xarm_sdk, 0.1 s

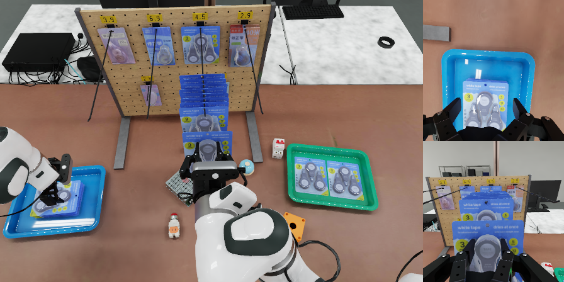R 368 7 413, 97 4 -23, 4 -100 1, 47. L 368 508 137, 3 -2 -100, -99 -14 -3, 89. Camera -4 -2 1010, 55 0 -84, 0 -100 0
right.set_servo_cartesian([367.7, 7.0, 412.6, 177.3, -76.5, 5.1])
right.set_gripper_position(449)
left.set_servo_cartesian([367.8, 507.6, 136.8, -178.3, -1.2, -81.9])
left.set_gripper_position(845)

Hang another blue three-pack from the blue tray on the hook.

right.set_servo_cartesian([368.8, 16.4, 439.7, 180.1, -80.0, 3.4])
right.set_gripper_position(70)
left.set_servo_cartesian([374.4, 539.4, 110.9, -180.2, 0.3, -88.2])
left.set_gripper_position(850)
